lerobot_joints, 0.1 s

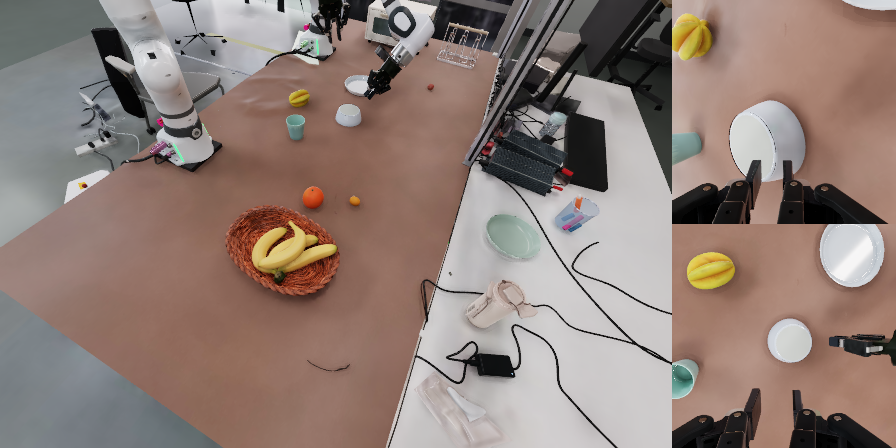R joints 52 -4 1 -117 -3 125 -81, 356 -56 345, 14 15 -98, 67 72 21, 30. L joints -50 41 22 -93 -55 108 -136, 474 81 100, -44 -45 -77, 54 56 -63, 22. Camera 837 -1081 768, -21 54 -81, 90 44 6
{"right_j1.pos": 52.3, "right_j2.pos": -4.2, "right_j3.pos": 0.9, "right_j4.pos": -116.8, "right_j5.pos": -3.0, "right_j6.pos": 125.1, "right_j7.pos": -81.2, "right_grip.pos": 34, "left_j1.pos": -50.0, "left_j2.pos": 40.6, "left_j3.pos": 22.1, "left_j4.pos": -93.2, "left_j5.pos": -55.4, "left_j6.pos": 107.6, "left_j7.pos": -136.4, "left_grip.pos": 24}

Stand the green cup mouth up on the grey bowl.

{"right_j1.pos": 52.3, "right_j2.pos": -4.2, "right_j3.pos": 0.9, "right_j4.pos": -116.8, "right_j5.pos": -3.0, "right_j6.pos": 125.1, "right_j7.pos": -81.2, "right_grip.pos": 33, "left_j1.pos": -43.9, "left_j2.pos": 38.3, "left_j3.pos": 19.0, "left_j4.pos": -96.5, "left_j5.pos": -47.9, "left_j6.pos": 108.1, "left_j7.pos": -130.6, "left_grip.pos": 24}
